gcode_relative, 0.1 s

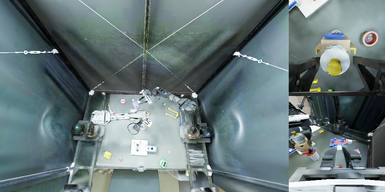R 236 37 219, -49 83 -26, 86 51 0, 15. L 61 -10 190, 1 0 -100, 59 81 1, 63. Camera -196 16 1252, 43 -2 -90, 1 -100 3

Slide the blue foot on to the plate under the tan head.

T1 G91 G1 X0.0 Y0.0 Z0.0 A0.0 B0.0 C0.0 S0.0
T2 G91 G1 X0.0 Y0.0 Z0.0 A0.0 B0.0 C0.0 S63.2
